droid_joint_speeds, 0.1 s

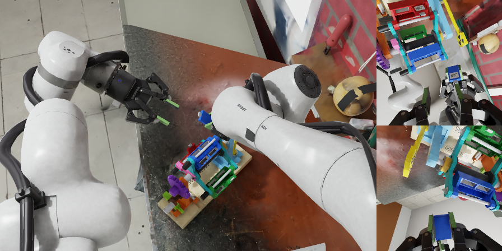R joints 12 -10 -7 -141 42 150 91, 547 -141 268, 38 39 -84, -86 50 -15, 27. L joints -7 46 5 -67 -58 69 -36, 583 -40 283, -57 -74 -36, 70 -66 26, 44. Camera 2 62 1208, 50 -13 -86, -25 -97 0

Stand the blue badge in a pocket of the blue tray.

[0.00, -0.07, 0.02, -0.06, 0.05, 0.02, 0.09, 0.99, -0.03, -0.14, 0.00, -0.22, -0.12, 0.08, -0.25, 0.50]
